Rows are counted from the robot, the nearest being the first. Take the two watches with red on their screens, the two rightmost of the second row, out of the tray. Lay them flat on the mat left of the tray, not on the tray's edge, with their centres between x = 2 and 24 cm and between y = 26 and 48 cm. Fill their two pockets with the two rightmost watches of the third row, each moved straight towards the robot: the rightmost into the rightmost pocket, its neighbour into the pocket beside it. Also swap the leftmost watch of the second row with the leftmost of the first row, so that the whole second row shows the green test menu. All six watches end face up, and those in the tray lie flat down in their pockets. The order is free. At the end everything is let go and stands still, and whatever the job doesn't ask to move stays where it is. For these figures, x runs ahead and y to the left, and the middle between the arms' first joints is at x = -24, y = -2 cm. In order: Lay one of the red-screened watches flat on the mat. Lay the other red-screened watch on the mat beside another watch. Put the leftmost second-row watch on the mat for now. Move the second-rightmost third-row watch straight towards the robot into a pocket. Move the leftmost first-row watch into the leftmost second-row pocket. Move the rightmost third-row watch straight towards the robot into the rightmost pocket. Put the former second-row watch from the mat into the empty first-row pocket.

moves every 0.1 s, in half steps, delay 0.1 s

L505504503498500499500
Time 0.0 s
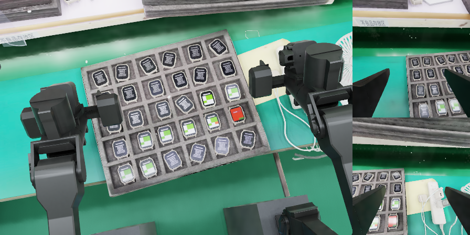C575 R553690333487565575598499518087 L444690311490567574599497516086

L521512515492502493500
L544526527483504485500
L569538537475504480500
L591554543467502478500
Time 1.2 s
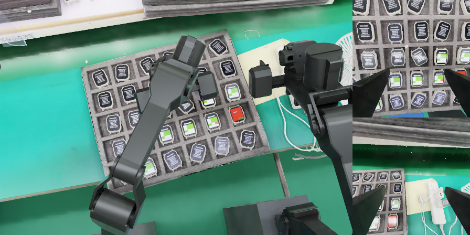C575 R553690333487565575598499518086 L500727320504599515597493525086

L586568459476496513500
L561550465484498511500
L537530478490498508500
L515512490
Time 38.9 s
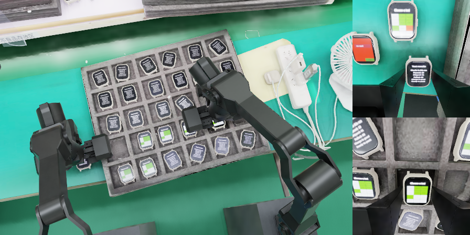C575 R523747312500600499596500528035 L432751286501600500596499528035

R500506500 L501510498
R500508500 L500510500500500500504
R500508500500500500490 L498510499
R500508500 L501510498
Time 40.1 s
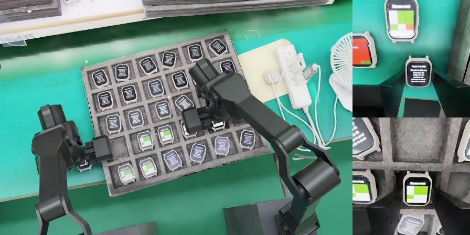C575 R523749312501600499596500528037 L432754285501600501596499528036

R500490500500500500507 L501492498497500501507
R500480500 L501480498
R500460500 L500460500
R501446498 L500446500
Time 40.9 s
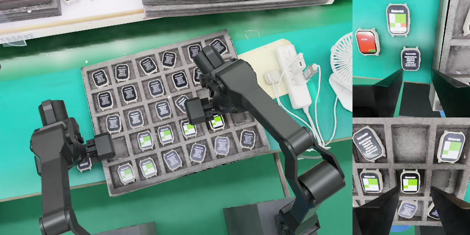C575 R525737316500600500597500526045 L437742284501600501596498529043

R529450545500508500500 L570452477502496492500
R527452544500508500500 L567454478501494494500
R522460537 L554462484500496496500
R517468529502504501500 L543468486502496497500
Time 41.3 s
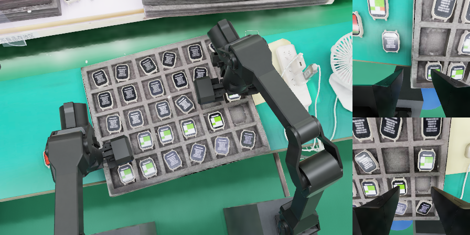C575 R530728325500600499598500520045 L450733280505600502595494532043

R510484515 L523482493
R503494507 L508494498
hold
hold
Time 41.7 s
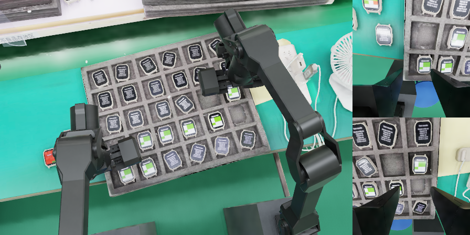C575 R532725328500600500598500519045 L454730279506600502594493534043

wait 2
R501508503 L507508497
R501516505 L509518496
R505524508 L514524497
R505526508 L514524497
R504518505 L512518496
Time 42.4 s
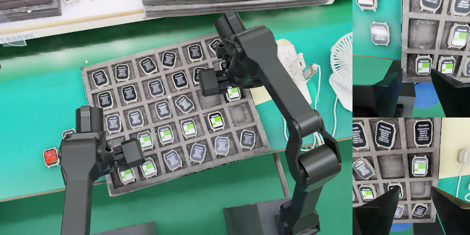C575 R533728329500600500598500519045 L456734278506600503594493533043

R504518505 L510518495
R503520507 L512522496
R504518505 L511518497
R503518507 L511518497499500497500
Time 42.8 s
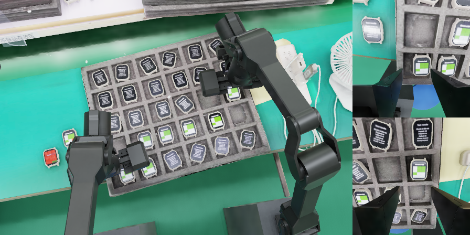C575 R533732330500600500598500519045 L458738278506600503594493533043

R503522507 L512522496
R503518507 L511520497
R504518505 L511520497
R504520505 L512522496
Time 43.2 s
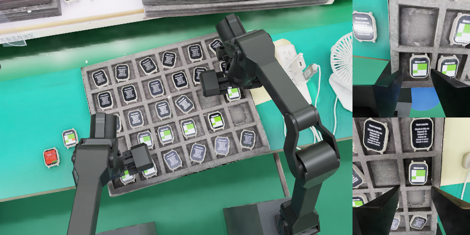C575 R534736331500600500598500519045 L460741277507600502594492533043

R504518505 L512518496
R504516505 L507518497
R503518507 L504520498
R504520505 L505520499
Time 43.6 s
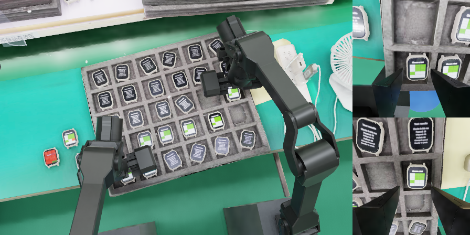C575 R535740332500600500598500519045 L462745276507600502594492533043

R502516504 L503518499
R502512504 L500516500
R501506503 L498510499
L499504497
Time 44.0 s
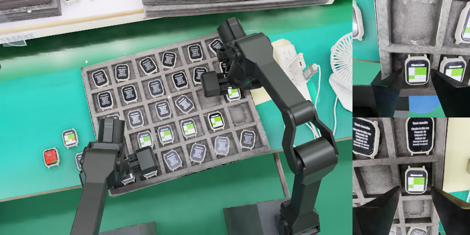C575 R535742333500600500598500519045 L463748276508600503594492534043

R502506501 L493504496
R503510502 L490504494
R502512501 L488504493
R502510501 L487504494
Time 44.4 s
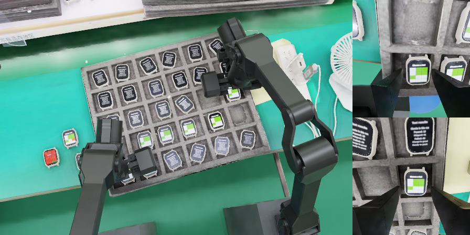C575 R535744333500600500598500519045 L462748276509600503594491533045

R502510501 L487504494
R502510501 L487504494
R499506502 L490504494
R500506500 L492500493
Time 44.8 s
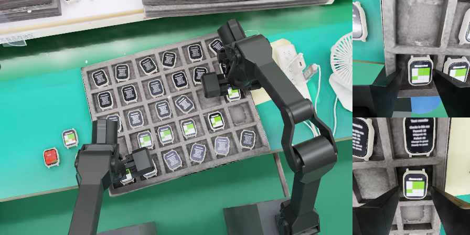C575 R535746333500600500598500519045 L461748276510599504594490533046

R502506501 L494496494
R500506500 L497496498
R500504500 L501498498498498503500
R500506500 L504498500499498506500
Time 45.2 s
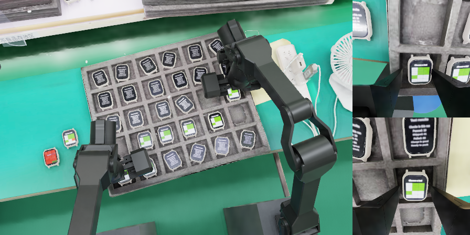C575 R535747333500600500598500519045 L460748275508600503594492533045

R502506501 L506498501499500506500
R501508498 L503502502498500508500
R501508498 L502506501498500508500
R500508500 L500508500497500505500
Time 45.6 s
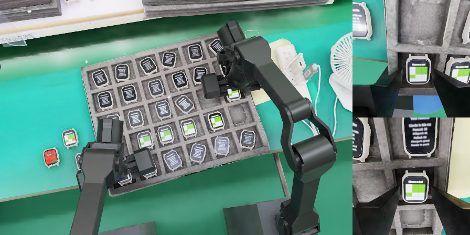C575 R535748333500600500598500519045 L461748275503600501594497533045

R500506500 L500506500
R500506500 L500506500
L500504500
hold
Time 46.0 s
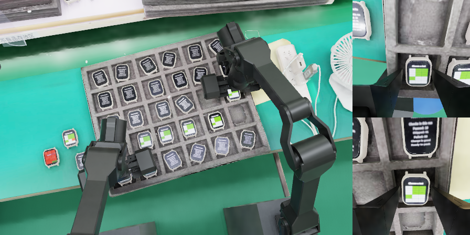C575 R535749333500600500598500519045 L461749275501600500594499534045

hold
hold
R500500500500498500483 L500500500502500501483
R500500500500498500483 L500500500502500501483
R500500500500500500491 L499500497500500500491
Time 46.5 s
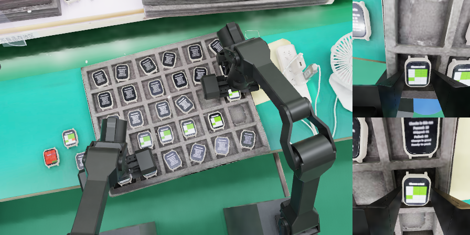C575 R535749333500600500598500520037 L461749276501600500594499533036

R500500500500500500493 L500500500500500500493
R500500500500500500493 L500500500500500500493
R500500500500500500493 L500500500500498500493
R500492500 L500492500
R500482500 L501482498
R500472500 L500472500
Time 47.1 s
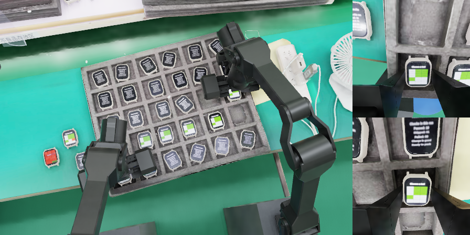C575 R535749333500600500598500520036 L460748276501600501594499534036

R500466500 L500468500
R507460474500494500490 L491460527500504500490
R515454448500490500490 L484454553500508500490
R517454440500488500504 L480452563501510498490
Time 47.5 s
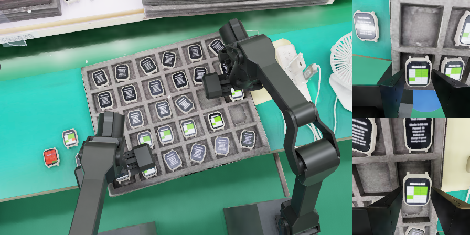C575 R536742330500600500598500521035 L459741279501600500594499533035

R515458444502490501500 L484456558501510498504
R508474467502494501500 L489476533
R502492489 L495492511
hold
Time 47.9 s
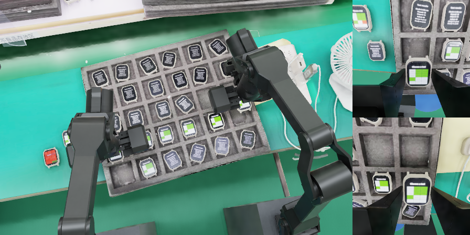C575 R539735322500600500596500527035 L457735288502600501596498527035

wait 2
R502508497 L500510504
R503518490 L497518510
R503522488 L496524514
R502522489 L496522514
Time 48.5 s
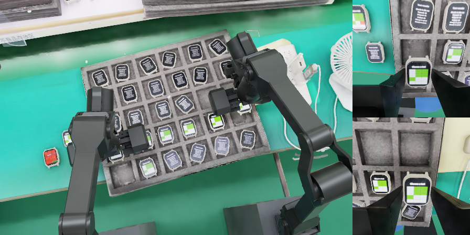C575 R539737321500600500596500527035 L457737289502600501596498528035

R502518492 L497518510
R502516492 L497516510
R502516492 L498516508
R501514494 L498516508
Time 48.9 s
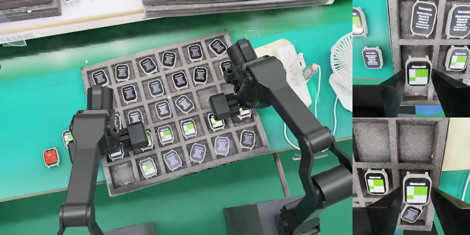C575 R540741319500600500596500527035 L456740291502600500596498528035

R501514494 L498514508
R500508496 L499508506
R500506500 L499508502
R500508500 L500510500
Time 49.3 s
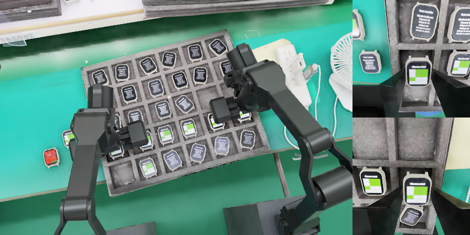C575 R540743317500600500596500528035 L456743292502600501596498528035

R500510500 L500512500
R500510500499500502500 L499510502
R500510500 L497510501
R498508499 L499510502
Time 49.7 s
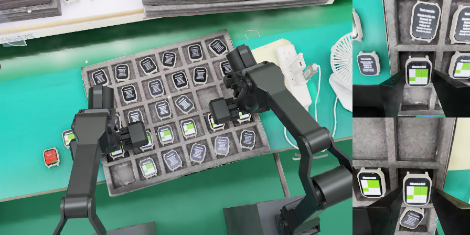C575 R540745317499600500596501527035 L456745293502600501596498528035

R500508500 L499508502
R500508500 L499508502
R500508500 L500510500
R501510498 L500510500
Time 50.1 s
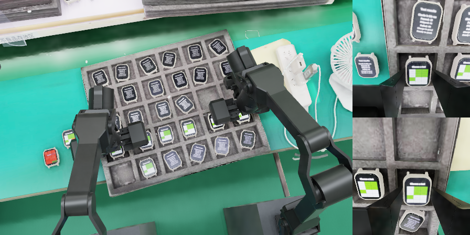C575 R540747317499600500596501527035 L455747293502600501596498528035

R501510498 L498510499
R500508500 L498510499
R500508500 L500510500
R500508500 L500508500
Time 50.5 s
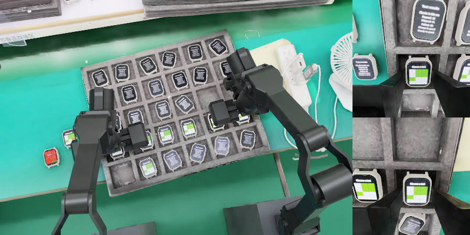C575 R540749317499600500596501527035 L455749293502600500596498528035

R500506500 L500504500
hold
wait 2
R500500500500500500514 L500500500500502500514
R500500500500500500511 L500500500499500502511
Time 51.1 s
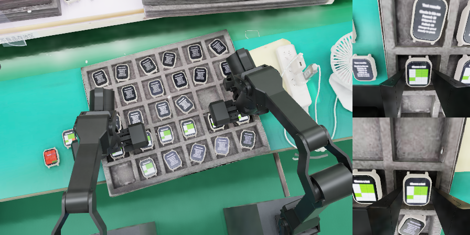C575 R540749317499600500596501527037 L456749293502600501596498528037

R500484500500500500506 L500484500500500500506
R500468500 L500470500
R508458502 L478460494
R519458504 L459460487501500503500
